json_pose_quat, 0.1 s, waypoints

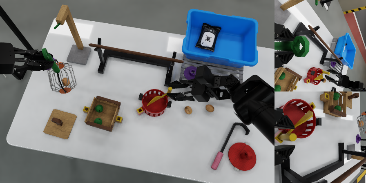R 511 -46 80, 7 79 -61, 100 -9 1, 36. L 475 390 246, 42 -75 -51, -87 -49 0, 20. Camera 142 22 896, 39 7 -92, 18 -98 0
{"right": {"position": [0.511, -0.046, 0.080], "rotation": [0.296, -0.659, -0.608, -0.329], "gripper": 0.036}, "left": {"position": [0.475, 0.390, 0.246], "rotation": [0.247, 0.752, -0.438, 0.426], "gripper": 0.020}}

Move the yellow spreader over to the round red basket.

{"right": {"position": [0.510, -0.070, 0.098], "rotation": [0.296, -0.660, -0.609, -0.327]}, "left": {"position": [0.474, 0.390, 0.246], "rotation": [0.248, 0.750, -0.444, 0.423], "gripper": 0.007}}
